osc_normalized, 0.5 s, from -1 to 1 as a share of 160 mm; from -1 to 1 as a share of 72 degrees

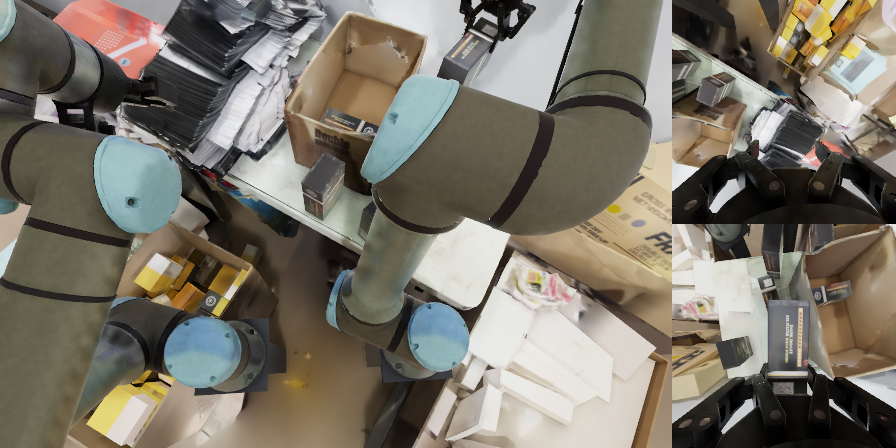R 588 -368 333, 0 0 -100, 67 74 -1, 60. L 371 271 410, 48 0 -88, 2 100 1, 87. Camera -45 -8 871, 38 -4 -92, -6 -100 2

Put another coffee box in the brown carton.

[0.057, 0.760, 0.103, 0.000, 0.001, -0.611, -0.35, 0.000, 0.000, 0.000, 0.000, 0.000, 0.000, -0.99]
